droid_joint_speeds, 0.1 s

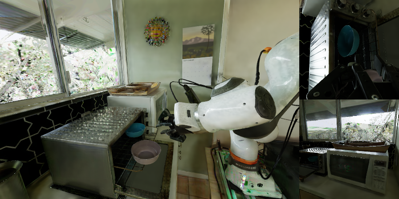R joints 15 -38 40 -151 -47 124 0, 370 223 243, 76 -43 -49, -55 -2 -84, 32. Camera 240 662 476, 37 -90 -22, -93 -37 -4

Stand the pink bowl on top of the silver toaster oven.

[0.42, 0.02, -0.59, 0.07, 0.56, 0.20, -0.75, 0.64]
